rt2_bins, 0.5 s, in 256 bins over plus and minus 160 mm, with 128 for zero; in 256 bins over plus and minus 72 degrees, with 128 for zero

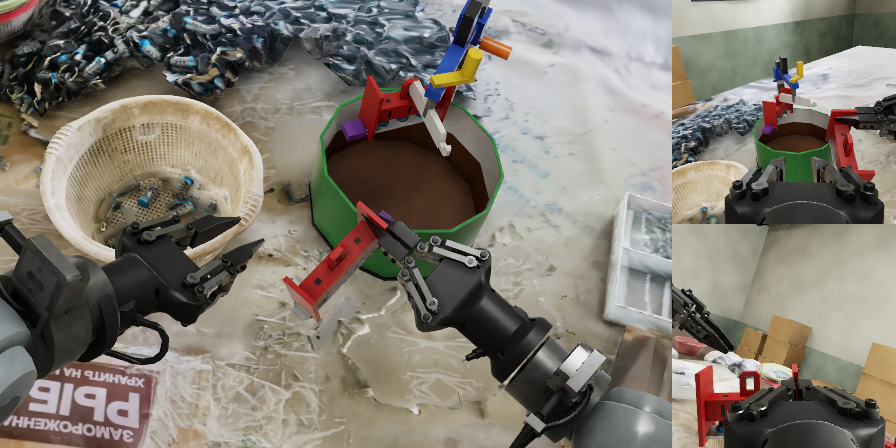R 424 38 243, 73 68 5, 63 -71 33, 5. L 403 157 246, 62 -68 -39, -74 -67 -3, 31. Camera 9 197 851, 55 -17 -82, -9 -99 14

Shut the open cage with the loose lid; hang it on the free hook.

0 133 123 127 130 130 126 255 128 128 128 128 128 128 163
